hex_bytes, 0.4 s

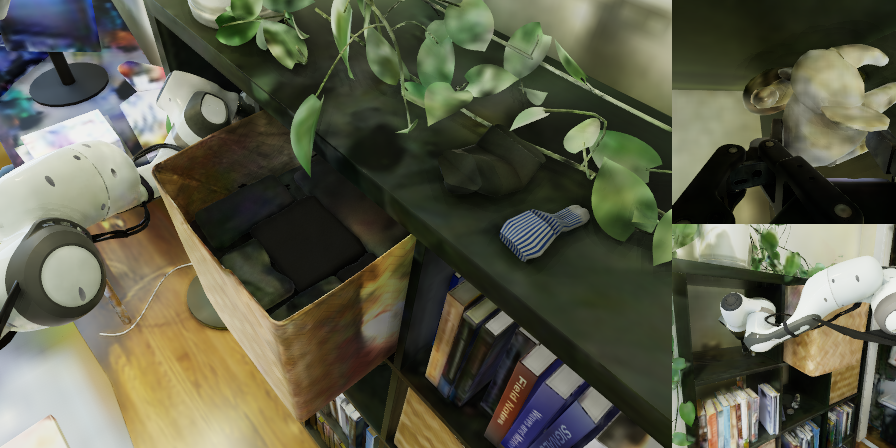R -33 716 827, 82 56 11, -52 81 -25, 64. Camera 906, 0 75 66, 100 0 0

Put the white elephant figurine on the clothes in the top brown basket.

7FF7F17E6800800800BC8
